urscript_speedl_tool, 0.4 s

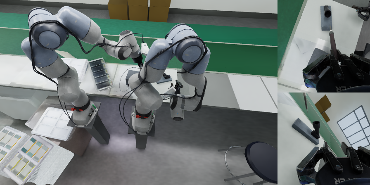R 293 831 682, 11 11 99, 58 -82 3, 47. L 37 755 754, 35 94 2, 24 -6 -97, 16. Camera 941, 0 82 57, 100 0 0

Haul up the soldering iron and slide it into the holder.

speedl(in_tool([0.001, -0.002, -0.001, 0.00, 0.00, 0.00]), a=5) # right
rq_move(120) # right
speedl(in_tool([0.025, -0.013, 0.010, 0.05, 0.07, -0.07]), a=5) # left
rq_move(255) # left
